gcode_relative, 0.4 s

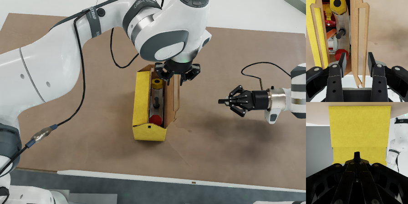R 423 -250 142, -2 98 -19, -100 -2 0, 0. L 411 -53 286, 0 0 -100, 4 -100 0, 39. Camera 8 1 965, 43 2 -90, 7 -100 2

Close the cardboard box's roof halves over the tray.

T2 G91 G1 X0.4 Y-10.1 Z4.0
